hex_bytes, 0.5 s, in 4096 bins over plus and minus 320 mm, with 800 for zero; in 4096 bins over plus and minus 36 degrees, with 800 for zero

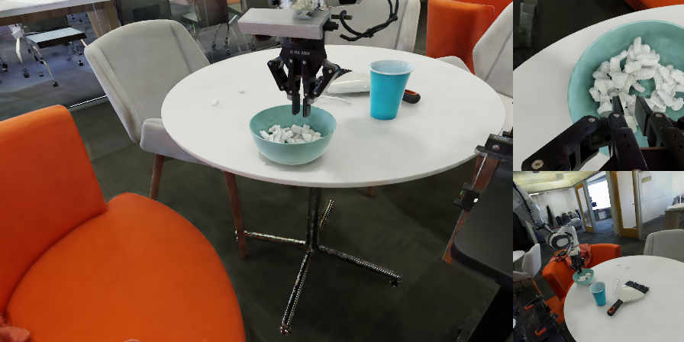R 67 268 575, -2 100 -5, -83 2 56, 19. Camera 372, -4 58 82, 100 7 0

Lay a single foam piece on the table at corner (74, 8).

7FE7FC806800800800C95
